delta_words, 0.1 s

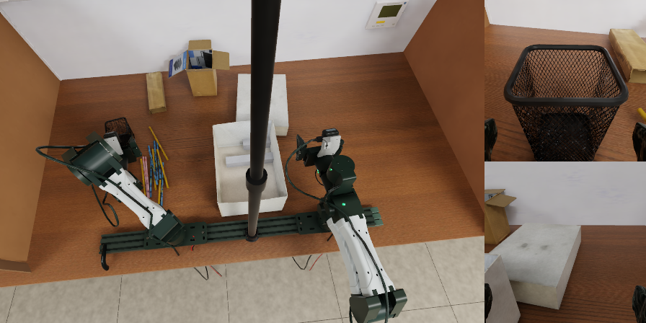R 213 702 450, -21 8 98, 98 5 20, 93. L -465 811 502, -27 21 94, 96 0 27, 93. Camera 890, -1 89 46, 100 2 0

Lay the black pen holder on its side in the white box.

R right 0 L left 5 away 11 ccw 1 open 1
